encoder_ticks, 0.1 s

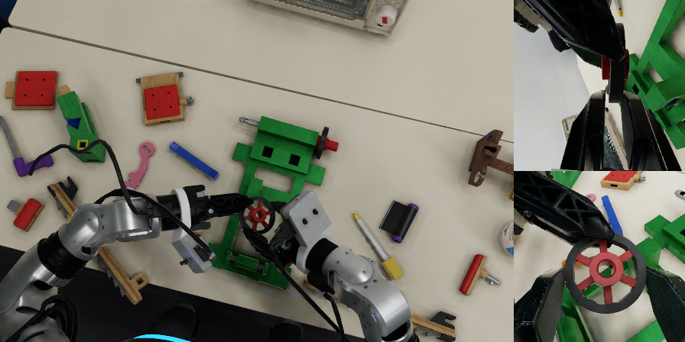R joints -32 -34 2 -33 63 71 13, 260 -20 99, 36 82 -45, 80 -52 -30, 55. L joints -33 50 -21 -19 34 -30 -34, 276 9 105, 39 -83 -39, -7 40 -92, 11. Camera 143 -40 808, 25 6 -97, 23 -97 0
1684,1664,2071,1677,2768,2856,2195,55,1673,2622,1812,1831,2433,1708,1660,11

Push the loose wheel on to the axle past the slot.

1684,1664,2070,1677,2769,2855,2195,14,1674,2621,1812,1832,2433,1707,1659,0
